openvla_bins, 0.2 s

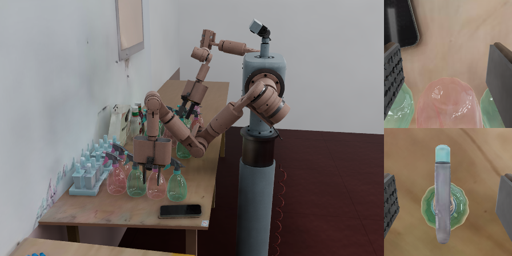R -44 -69 2002, -41 91 3, -57 -28 77, 59. L -164 215 1539, -5 94 33, -99 -9 11, 49. Camera 861, 0 -94 -34

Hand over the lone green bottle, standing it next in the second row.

129 137 132 128 129 130 175 124 119 126 131 134 130 137
